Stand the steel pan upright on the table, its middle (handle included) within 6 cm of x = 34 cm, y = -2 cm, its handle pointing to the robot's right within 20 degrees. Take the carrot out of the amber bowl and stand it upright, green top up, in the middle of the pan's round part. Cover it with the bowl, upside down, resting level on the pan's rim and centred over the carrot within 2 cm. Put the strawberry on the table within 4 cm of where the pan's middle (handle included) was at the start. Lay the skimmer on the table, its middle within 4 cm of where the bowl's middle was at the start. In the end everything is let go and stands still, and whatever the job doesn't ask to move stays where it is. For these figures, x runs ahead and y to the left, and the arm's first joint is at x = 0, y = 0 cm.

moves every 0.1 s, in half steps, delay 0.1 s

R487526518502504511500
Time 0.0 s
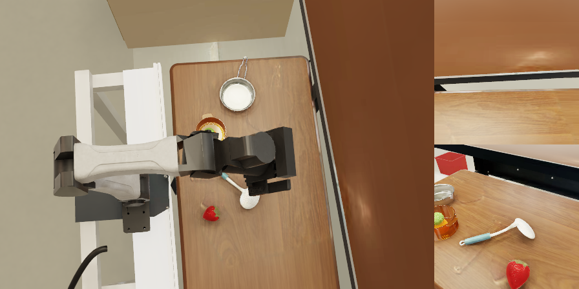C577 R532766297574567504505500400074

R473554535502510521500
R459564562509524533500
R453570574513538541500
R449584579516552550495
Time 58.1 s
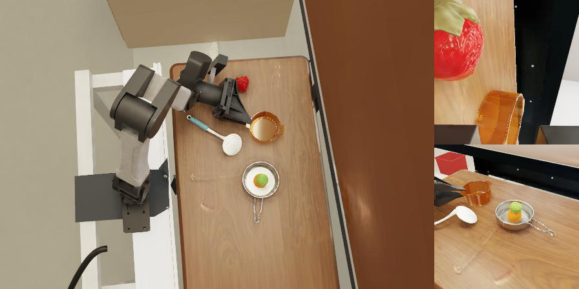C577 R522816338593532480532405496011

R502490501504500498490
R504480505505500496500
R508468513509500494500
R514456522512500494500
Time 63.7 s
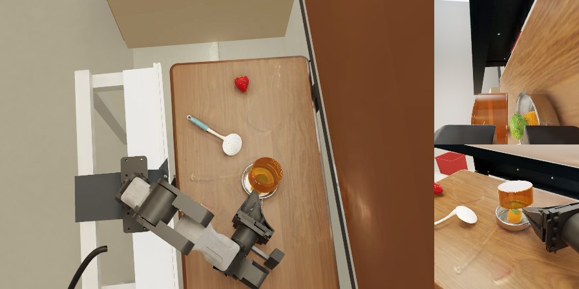C577 R525811291556522580489597480000

R492518504508500506500
R494516505508500506500
R494514505508500506500
R494514505508500506500
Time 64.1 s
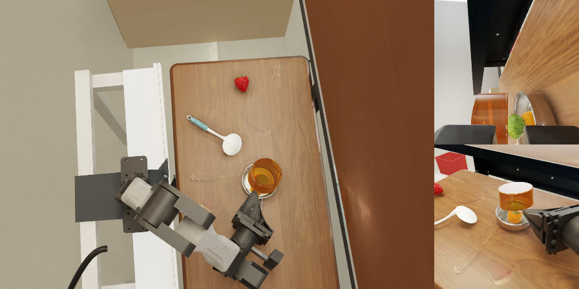C577 R524812291556522580490597480000

R494514505508500506500
R494510505507500505500
R497504505
R498502503
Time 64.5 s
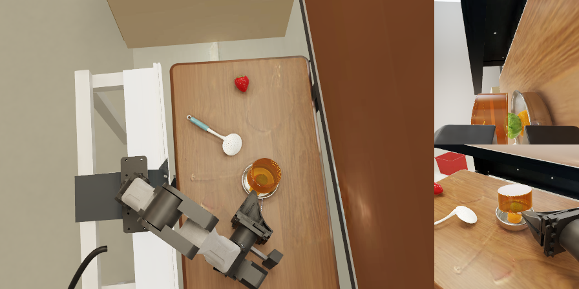C577 R524813292555521580488598482000

R496502502
R496502502
R496502502
hold
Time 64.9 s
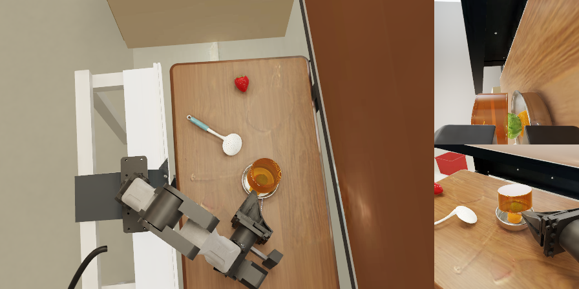C577 R524813292555521581488598483000

hold
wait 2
R496502499
R495504497
R496506495
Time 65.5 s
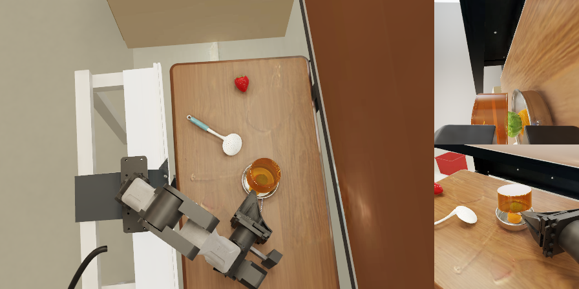C577 R523813292555521581486598484000

R502504494
R505500493496498495500
R506498495496498495500
R510498492496500492500
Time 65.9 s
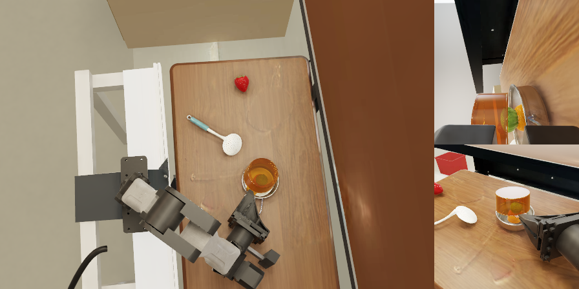C577 R522814292555521581484598486000

R513498492494500491500
R509496494
R505496496
R505496496
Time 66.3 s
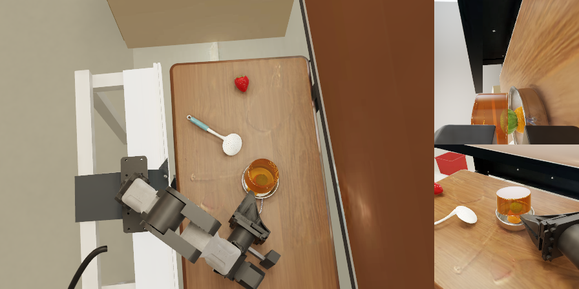C577 R523814291555520581488598484000

hold
hold
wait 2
R498500499
hold
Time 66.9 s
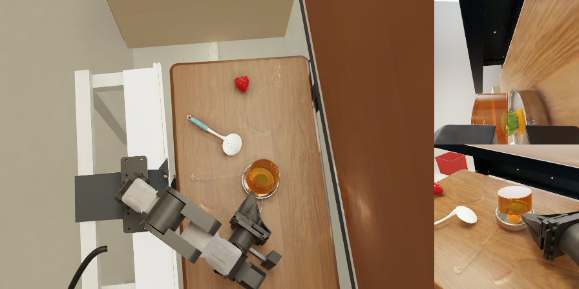C577 R523814291555520581488598484000

R500502497498500499514
R501504498498500499508
R500506500498500499512
R500506500
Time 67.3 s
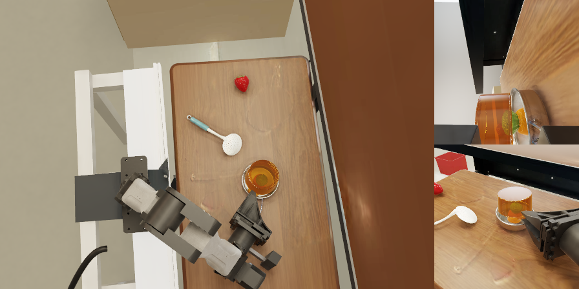C577 R523814291555520581487598484010

R497506500500500500506
R497506500
R488506486
R478506472
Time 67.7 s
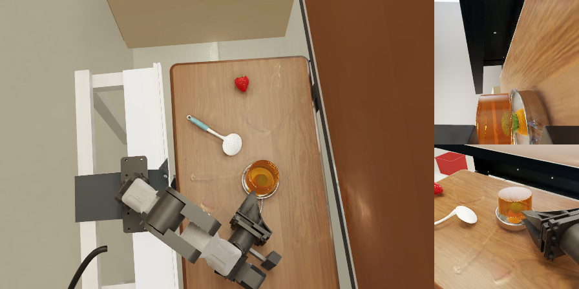C577 R523814291555520581487598485014

R480512466493498493500
R485520470485496482500
R488520479484494484500
R485520482486496488500
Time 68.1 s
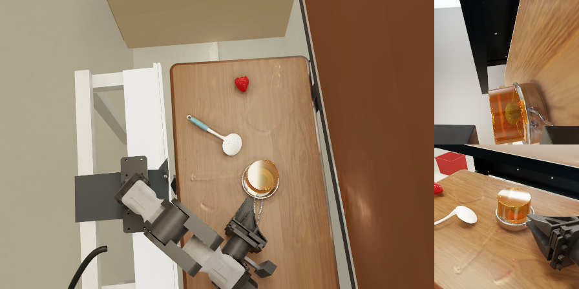C577 R520812286556519581484598489014

R486506485489496492500
R485492487492496494500
R488468489492496494500
R491450491492496494500
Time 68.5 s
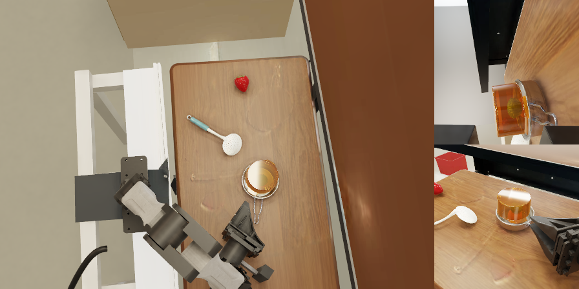C577 R518810283556519581485598488014

R493442493489496492500
R497436493487496491500
R499452494487496491500
R498470496490496493500
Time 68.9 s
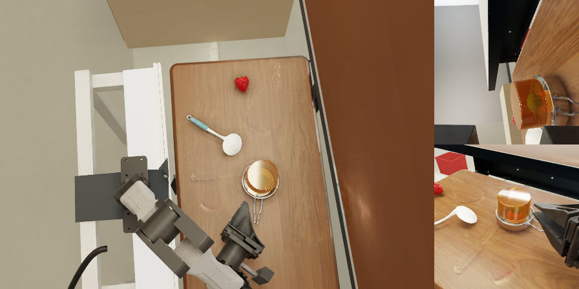C577 R518801282556519581485598487014

R496486499492496494500
R496494499492496494500
R496496499493498495500
R496496499492498497500
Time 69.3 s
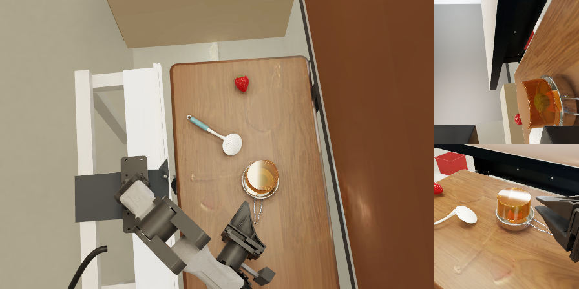C577 R518798282556519581487598486014

R497496500492498497500
R497496500494498498500
R496496502
hold
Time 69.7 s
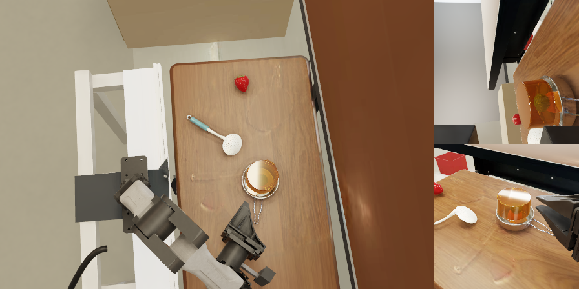C577 R518798282556520581488598484014

hold
hold
hold
hold
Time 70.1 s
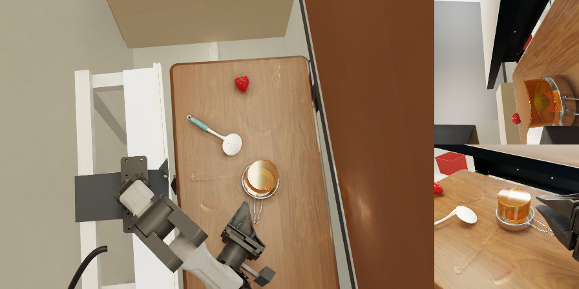C577 R517798282555520581489598483014

hold
hold
hold
hold
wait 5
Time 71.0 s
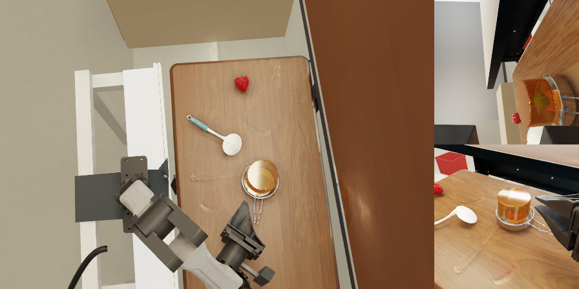C577 R517798282555520581488598483014

hold
hold
hold
hold
